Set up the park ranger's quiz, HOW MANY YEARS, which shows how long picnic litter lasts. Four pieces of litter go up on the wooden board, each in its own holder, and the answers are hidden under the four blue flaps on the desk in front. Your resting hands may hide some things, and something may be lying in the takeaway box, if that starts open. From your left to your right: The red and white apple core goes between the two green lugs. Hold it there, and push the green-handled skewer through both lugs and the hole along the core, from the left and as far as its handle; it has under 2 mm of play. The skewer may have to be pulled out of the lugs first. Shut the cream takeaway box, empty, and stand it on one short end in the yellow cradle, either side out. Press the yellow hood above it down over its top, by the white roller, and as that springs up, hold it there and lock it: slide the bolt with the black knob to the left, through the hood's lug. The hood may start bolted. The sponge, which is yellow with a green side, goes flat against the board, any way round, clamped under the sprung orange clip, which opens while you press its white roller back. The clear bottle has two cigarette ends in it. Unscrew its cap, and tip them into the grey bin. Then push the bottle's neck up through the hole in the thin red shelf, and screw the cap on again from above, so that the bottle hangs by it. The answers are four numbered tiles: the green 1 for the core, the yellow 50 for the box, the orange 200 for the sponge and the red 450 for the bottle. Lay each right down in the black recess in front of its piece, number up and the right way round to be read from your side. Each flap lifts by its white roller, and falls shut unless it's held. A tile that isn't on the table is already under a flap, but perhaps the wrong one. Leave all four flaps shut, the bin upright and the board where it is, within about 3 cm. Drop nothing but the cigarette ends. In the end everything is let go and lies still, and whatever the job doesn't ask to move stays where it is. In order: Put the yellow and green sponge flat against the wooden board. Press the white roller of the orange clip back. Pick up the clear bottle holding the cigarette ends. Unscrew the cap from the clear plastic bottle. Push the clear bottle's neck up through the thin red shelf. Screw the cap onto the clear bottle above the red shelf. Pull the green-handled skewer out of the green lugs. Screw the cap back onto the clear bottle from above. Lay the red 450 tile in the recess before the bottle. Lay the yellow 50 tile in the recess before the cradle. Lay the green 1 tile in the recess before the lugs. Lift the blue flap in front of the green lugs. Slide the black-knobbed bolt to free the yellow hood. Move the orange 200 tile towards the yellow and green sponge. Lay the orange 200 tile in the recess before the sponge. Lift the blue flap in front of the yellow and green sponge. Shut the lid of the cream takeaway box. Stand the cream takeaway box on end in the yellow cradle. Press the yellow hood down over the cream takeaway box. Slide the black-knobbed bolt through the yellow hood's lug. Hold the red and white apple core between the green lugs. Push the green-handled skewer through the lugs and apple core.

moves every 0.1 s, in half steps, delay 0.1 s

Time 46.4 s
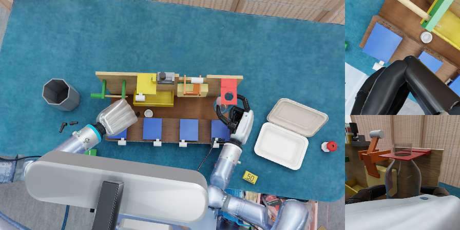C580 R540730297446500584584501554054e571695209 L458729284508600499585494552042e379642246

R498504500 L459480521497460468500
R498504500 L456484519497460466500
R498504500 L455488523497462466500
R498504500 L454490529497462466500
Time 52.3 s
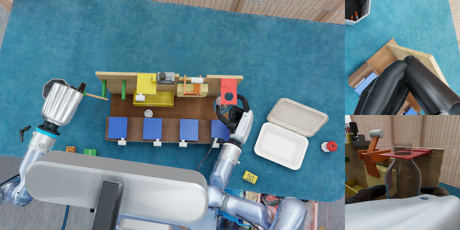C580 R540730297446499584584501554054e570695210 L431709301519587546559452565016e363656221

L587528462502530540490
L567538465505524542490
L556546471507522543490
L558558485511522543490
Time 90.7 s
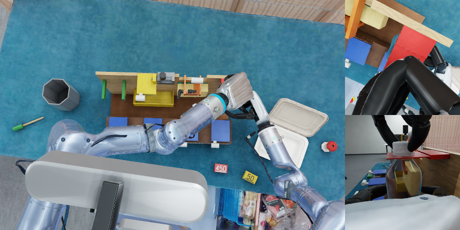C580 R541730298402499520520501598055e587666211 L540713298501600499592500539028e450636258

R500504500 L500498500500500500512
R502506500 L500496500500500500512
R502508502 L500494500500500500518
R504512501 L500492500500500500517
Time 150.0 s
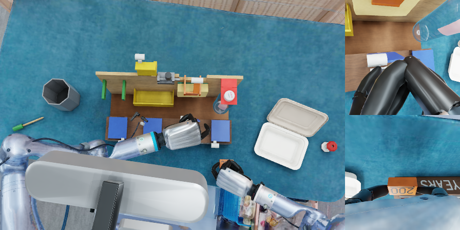C580 R543753248502589545400500504044e591662204 L514730280536587535593466487059e403676257

hold
hold
hold
R486488514502500500490
R470474531504500501490
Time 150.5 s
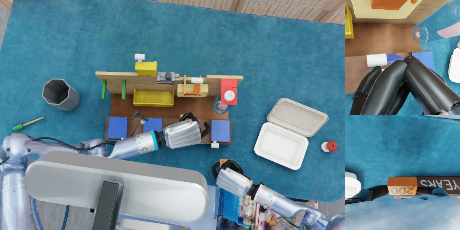C580 R542753249502589545400500504044e591662204 L514729280536586535593467486059e403675257

R448456553508500501490
R431448563510500498490
R420468569510500496490
R418498570507500493490
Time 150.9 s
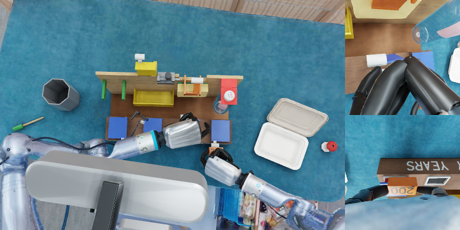C580 R531745260503586551400501504044e590658209 L514729280536586535593467486059e403675257

R430524556503500493490
R440536546501500494490
R459534535501500494490
R466522528501500496490
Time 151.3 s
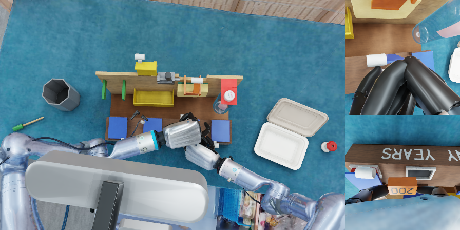C580 R518749271508584553400506505044e585663216 L514729280536586535593467486059e403675257

R476516516
R479512505
R484514501
R488518500
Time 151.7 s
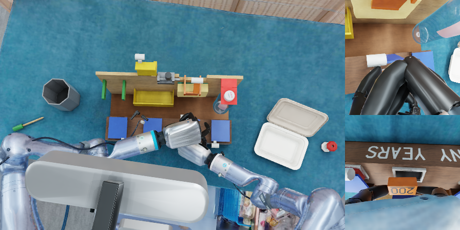C580 R513752274509584554400507505044e583667218 L514729280536586535593467486059e403675257

R493514493
R494508487
R492504489
R491502493
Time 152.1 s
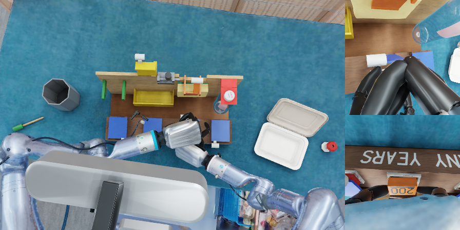C580 R511754273509583554400508505044e582670218 L514729280536586535593467486059e403675257

R493506495491502506490
R498510498481502511490
R498510498483496511490
R497508496487492508490
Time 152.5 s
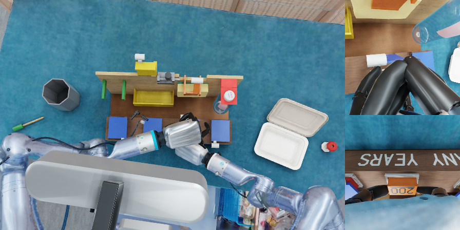C580 R511755274505588547400502507044e581669220 L514729280536586535593467486059e403675257

R497506496493490505490
R498504498498488500490
R500502498500498500490
R500502498500506500490
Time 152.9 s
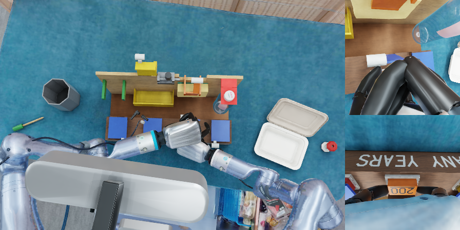C580 R511756274501590544400500501044e579668223 L514729280536586535593467486059e403675257

R498502498498506502490
hold
hold
hold
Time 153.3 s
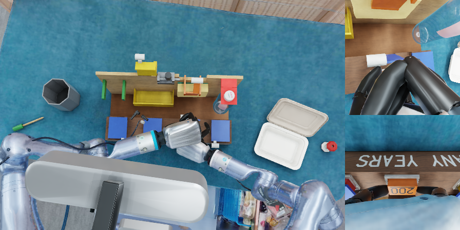C580 R511756274501590544400500504044e579668223 L514729280536586535593467486059e403675257

R500502498500500500514
R500502498500500500506
R499500496498502500517
R499500496498502500516
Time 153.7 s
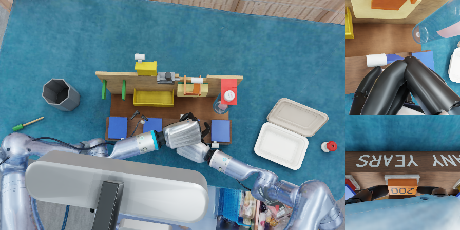C580 R511756274501590544400500504047e579668222 L514729280536586535593467486059e403675257

R499488484500500500510
R504476473500500500505
R514462457
R529452451
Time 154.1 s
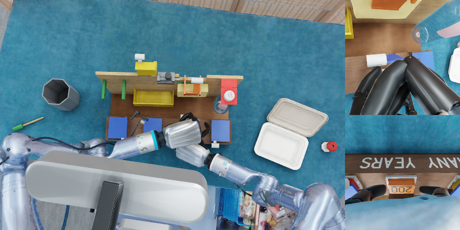C580 R511752270501590544400499504055e582665220 L514729280536586535593467486059e403675257

R546446442
R555442439
R561440436 L500500498
R561440436
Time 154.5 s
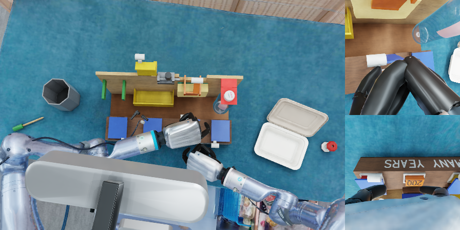C580 R520741259501590543400499503055e588653212 L514729280536586535593467486059e403675257

R560442444500504498500 L501508480
R561444452 L500514462
R565462504504520497505 L498526448
R571480556507536495505 L496534450
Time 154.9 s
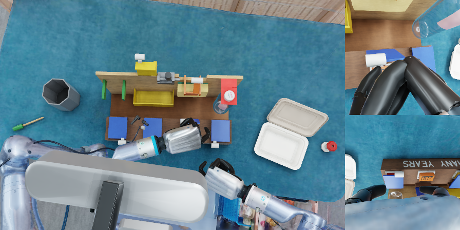C580 R532730249503590544400500507056e591640203 L514731275536586536593467485059e403678255

R576488583508542497505 L498542452
R579490591506544497505 L499544456
R585492590506548497506 L499550466
R586492586506548499505 L498554472
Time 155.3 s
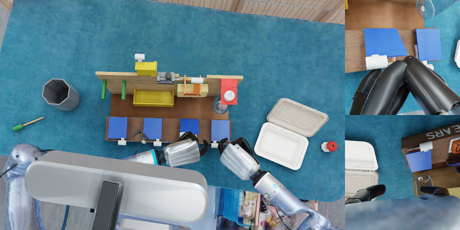C580 R549727266520587545407502537058e592639200 L514740266536586535593467486059e404686251

R588496581506548499506 L499556480
R590496581506548499506 L500556486
R589502577503550504507 L500542476
R587504577503552506506 L500528462
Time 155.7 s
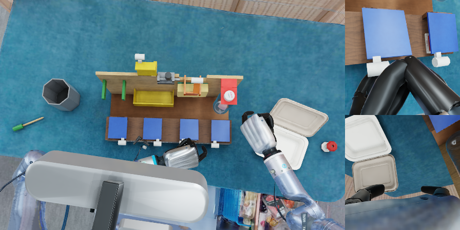C580 R569726284536585539427500568062e592643201 L514751263536587535593467486059e407692247

R584506568501550506507 L490520447498502500500
R580510558499550506506 L478516439498504500500
R578514544497552507507 L443484472
R572514535495550509506 L412456510
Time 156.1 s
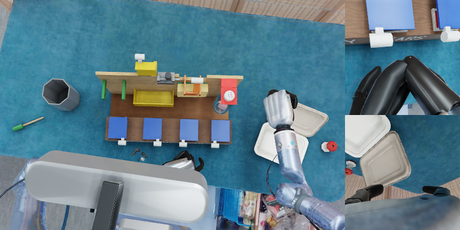C580 R589728297546586522458499591066e590648208 L510754253536587534593467484060e404694243

R567516524494550511507 L403448538
R562516519494550511506 L411450528502498500500
R546520509490548514506 L427458524
R535520503488548516506 L439466522
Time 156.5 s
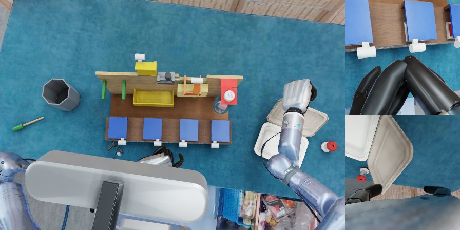C580 R604732300544590500495502600071e585650218 L492744258537587534593467485060e391682247

R519520495489546522507 L456474517500498500500
R509520491490544526506 L467478511
R502520488492542528507 L484488502
R496518486494542529506 L494496501
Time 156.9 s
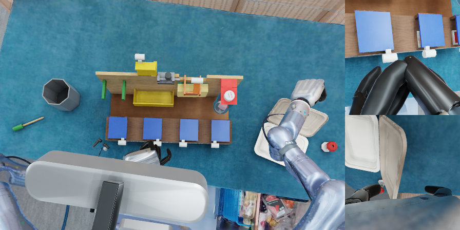C580 R609737298525595480528513595075e578649226 L484739261536586535593467485060e386675247

R491518481493542531507
R487516484495540533506
R482514489499534531506
R480514489500528528505
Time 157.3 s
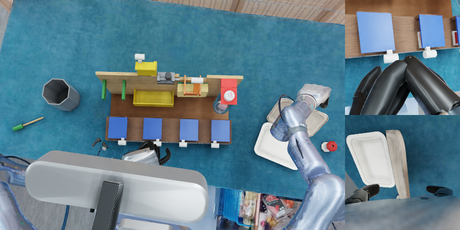C580 R608741293497596472551526582080e575648230 L484739261536586535593467485060e386674247

R481510493499520522505
R487508494499516516500
R491506497499508508500
R494502501
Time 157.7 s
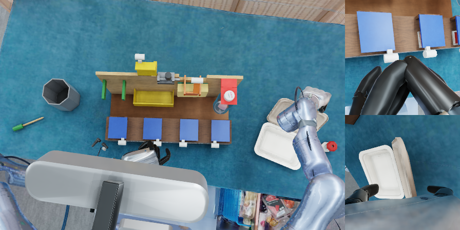C580 R605742292480594473558534574082e575650230 L484739261536586535593467485060e386674247

R494500501
R496500501
R496500501
hold
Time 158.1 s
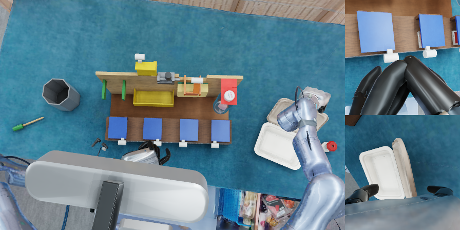C580 R605743292479594473558534574082e575649230 L484739261536587535593467486060e386674247

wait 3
R491486481
R482472462
R481464440
R477462431
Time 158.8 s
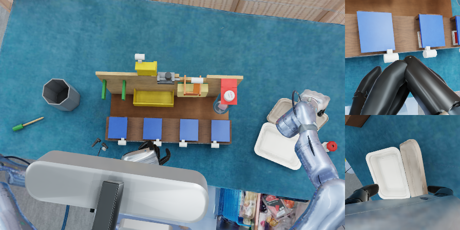C580 R602739287478594474558534574082e577644227 L484739261536587535593467486060e386674247

R472468423
R470478422
R469494420
R469504420
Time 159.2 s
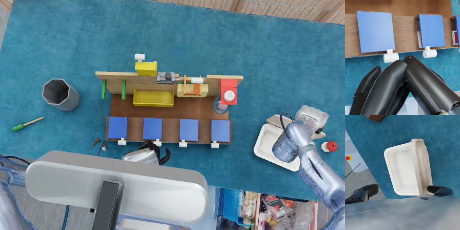C580 R595733272479594474558534574082e581635220 L484739261536587535593467486060e386674247

R469518420
R471530421
R474544425
R475554431
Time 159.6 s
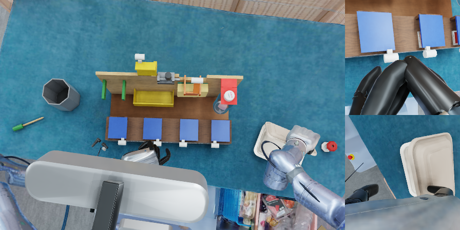C580 R589737258479594474558533575082e584634216 L484739261536587535593467486060e386674247

R476558439
R479560445
R491524453499506504500
R499486458499512508500
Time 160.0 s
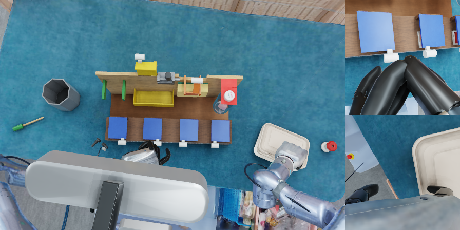C580 R584747247478594474558534574083e586642216 L484739261536587535593467486060e386674247

R526480484503526518495
R540496498504538528495
R549500504509544529493
R545502505508546527495
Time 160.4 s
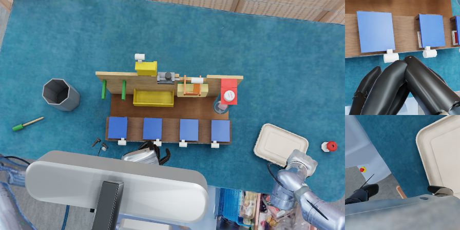C580 R589746243459589481566543562082e589636207 L484739261536587535593467486060e386674247

R543502505508548525494
R542502508510548523500
R541504506511548520494
R539506506511550519500
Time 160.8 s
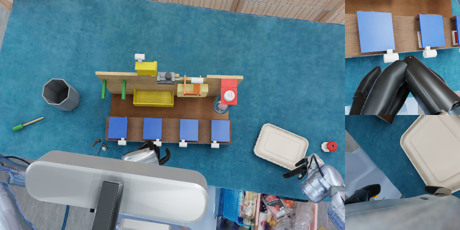C580 R597747243441580503574553540072e590633201 L484739261536587535593467486060e386674247

R537508506511550519494
R535512507511550519500
R535514507511550517494
R533516507509550517500
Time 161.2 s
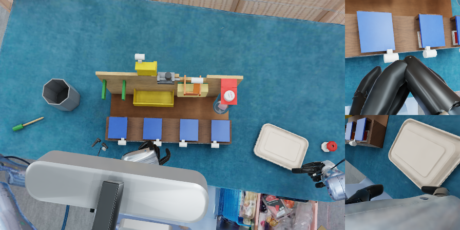C580 R603748244436572528577561520064e592636197 L484739261536587535593467486060e386674247

R534520509509550517495
R536524511508552515500
R534530513508552513494
R531536517508550513500
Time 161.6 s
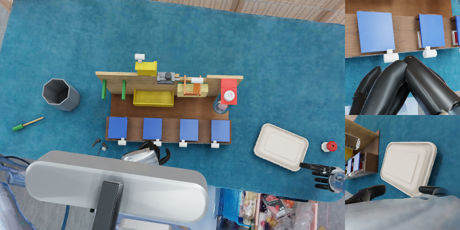C580 R611752247446560559571570494053e594644195 L484739261536587535593467486060e386674247

R527536516508544511500
R525534516507538509500
R518528511505528507496
R511522508503522506500
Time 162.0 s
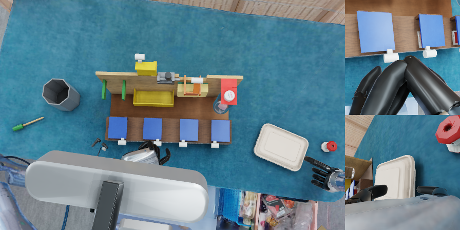C580 R616759251462553576562576478048e594653196 L484739261536587535593467486060e386674247

R505512503500512502500
R500504500
hold
hold
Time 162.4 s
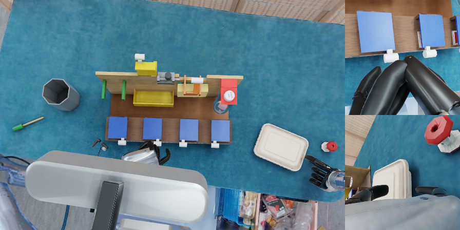C580 R617760252467552579559577474045e594656197 L484739261536587535593467486060e386674247

hold
R493510507
R490518516
R488516516
R494512511500500500496
R493512509
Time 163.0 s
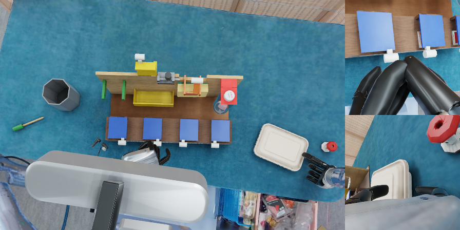C580 R616763254467552579559577474044e593658199 L484739261536587535593467486060e386674247

R492510511
R494508511
R496508511500500500494
R495508509498502500494
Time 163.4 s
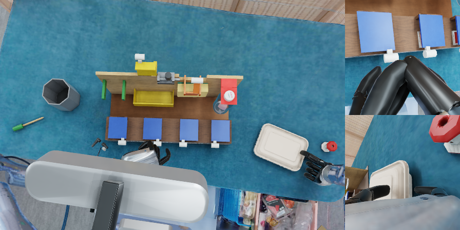C580 R615764257467552579559577475038e593659201 L484739261536587535593467486060e386674247

R495508509
R497506507500500500469
R498502500500500500469
R497502496500500500483
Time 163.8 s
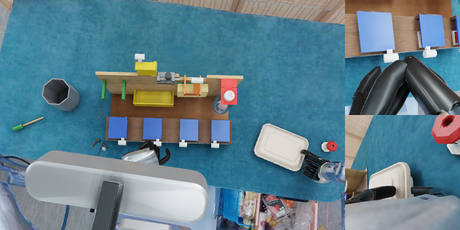C580 R614765258468552579559577474022e592661203 L484739261536587535593467486060e386674247

R497502496500500500483
R501504496498500500483
R501504496
hold
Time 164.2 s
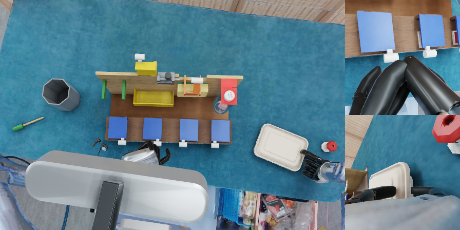C580 R614765258468552579559577474022e592661203 L484739261536587535593467486060e386674247

hold
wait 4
R500482498 L498480514501498504500
R500464498 L496460527501498506500
R500452500500498498490 L491434548503496508500
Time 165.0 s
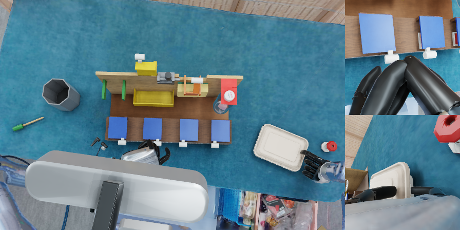C580 R614763258467552579559577473020e592659203 L483737262535587535594468486060e385670248

R500450500500498498485 L489420558504496512500
R487454508498486488500 L488406569504496514496
R476460516495476479500 L487402571502496514500
R455458521496462472500 L487400571504496514500
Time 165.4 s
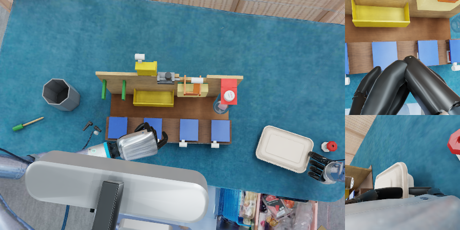C580 R613755258467557575565572475006e593650202 L481720274527589536596475489060e384649251

R448454518497458466498 L487400571506496515500
R439454512501454467498 L487400571506496515500
R435456510505454469498 L489398571506498515500
R441460509509454470498 L487398573508498515494
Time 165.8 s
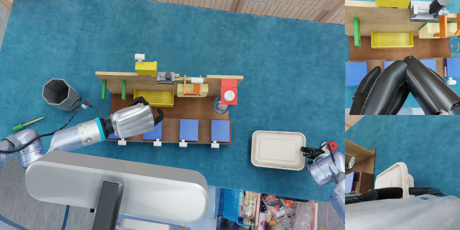C580 R604745262462565566585553496006e590638205 L478700288517591537598484493060e388623246

R445462513513454470498 L487398575511498517494
R454462515518458471498 L488406567510498515500
R458464517518458473498 L489414560510500515500
R464466514518460471498 L492432550508500513500
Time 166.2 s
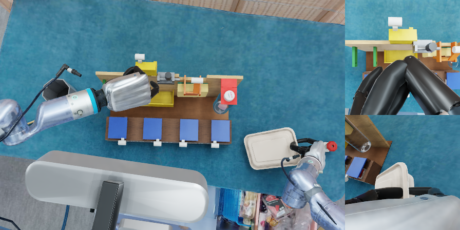C580 R594737266457567561590530530006e590635205 L476681301508592539600493495054e393608237

R462468514520462471498 L493442544510500511500
R458470515522462472498 L495458531505500507500
R459470512522462472498 L497466523505500505500
R455468513522464472498 L502482510
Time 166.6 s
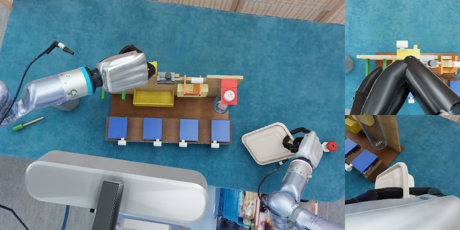C580 R586729271454567559581503559006e592641203 L474670309502591541600499496054e397603234

R454464513524464472498 L503492504
R447458510524464474498
R448454502525464476498
R438454493527462476498
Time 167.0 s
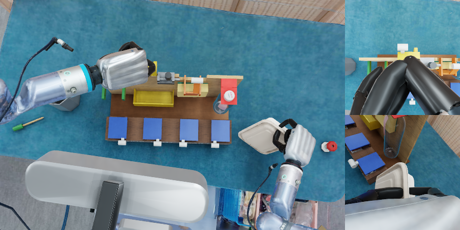C580 R575719274451565558559476577006e593649201 L474669310502591542600500496054e398602234

R433458484525462476498
R418466480525462480499
R408470480525460482499
R393482488524462488499
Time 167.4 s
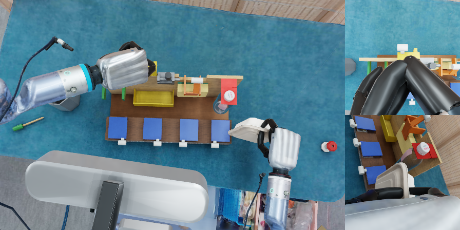C580 R558710272445562555528451583006e594656199 L474669310502590543600500496054e398602234

R384488498525464492499
R374492512526468498499
R376494522524472500499
R374492526523476504499
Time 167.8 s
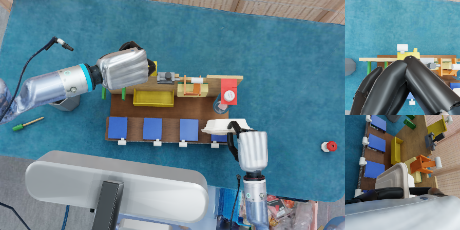C580 R533707272435556551505436576006e590669203 L474669310502590543600500496054e398602234

R377492527521478507499
R389492526515484506499
R403494525512488502499
R411496526508490501499
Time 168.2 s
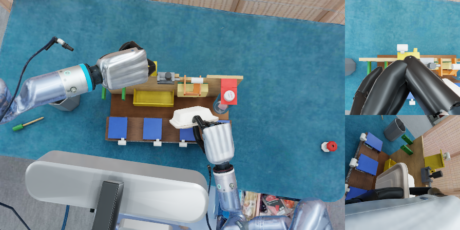C580 R509705277426547548497426567006e580682212 L474669310502590543600500496054e398602234

R418500529504494497499
R418500533502494498499
R418500535503494495499
R423500540507506493499
